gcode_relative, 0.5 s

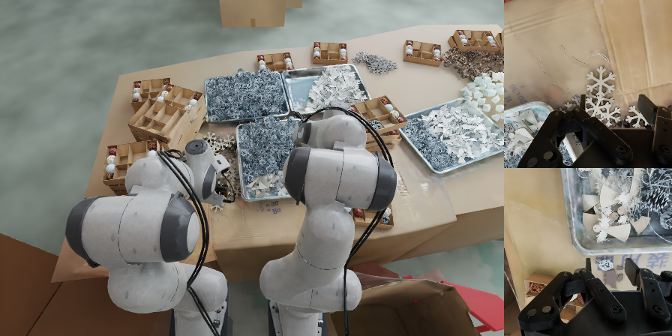R 489 -303 112, -13 2 -99, 99 0 -13, 50. L 380 142 109, 2 0 -100, 19 98 1, 73. Camera -154 -38 1142, 54 2 -84, 0 -100 -2

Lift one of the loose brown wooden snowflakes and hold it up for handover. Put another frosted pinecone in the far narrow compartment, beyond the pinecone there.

T1 G91 G1 X39.3 Y50.5 Z0.3 A-0.5 B-4.0 C5.1 S50.4
T2 G91 G1 X1.5 Y-3.1 Z-26.6 A-0.2 B0.8 C-0.4 S72.2
